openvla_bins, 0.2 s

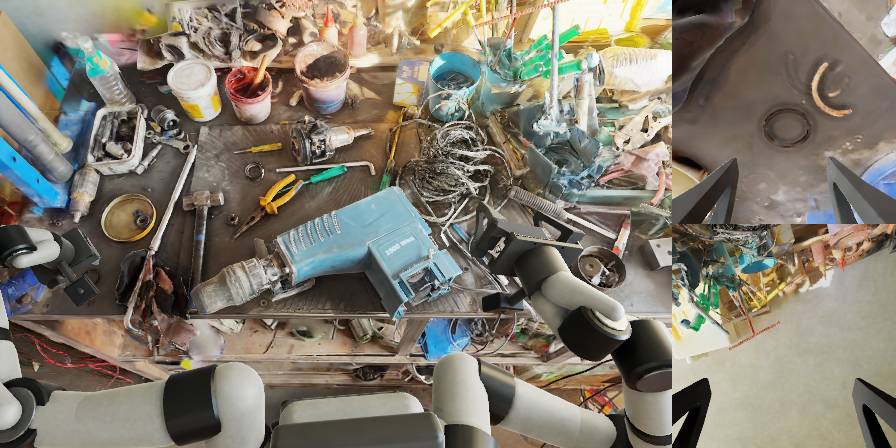R 247 -13 644, -8 -68 73, -96 -14 -23, 89. L -519 92 930, -5 38 92, -77 57 -28, 56. Camera 906, -2 -45 -89

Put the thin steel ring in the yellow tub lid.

128 128 128 128 128 128 252 127 129 131 128 128 128 163
